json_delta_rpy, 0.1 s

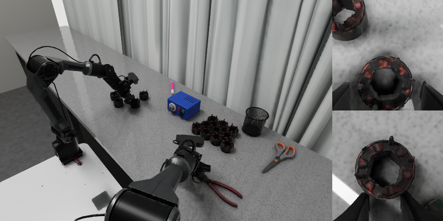R 249 -160 23, 37 31 -88, 64 -77 0, 28. L 345 304 37, 46 -14 -88, -27 -96 1, 61. Camera -119 -447 626, 54 59 -60, 74 -68 1

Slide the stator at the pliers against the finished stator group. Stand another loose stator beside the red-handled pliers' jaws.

{"right": {"position": {"x": 6.5, "y": 5.3, "z": 0.6}}, "left": {"position": {"x": 1.5, "y": -1.1, "z": -2.9}, "grip": 0.58}}
